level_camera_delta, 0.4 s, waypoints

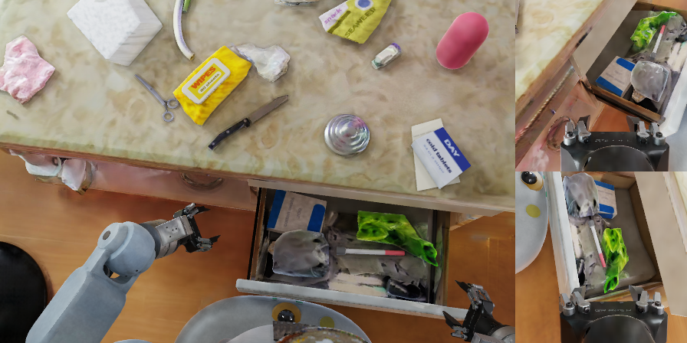R 422 1188 46, -17 86 48, 30 -42 86, 74. L -103 1210 214, 45 84 31, 37 14 -92, 62. Camera 1529, 0 96 27, 100 0 0

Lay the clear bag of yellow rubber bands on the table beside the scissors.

R500501498500500500501 L572593496487551523499
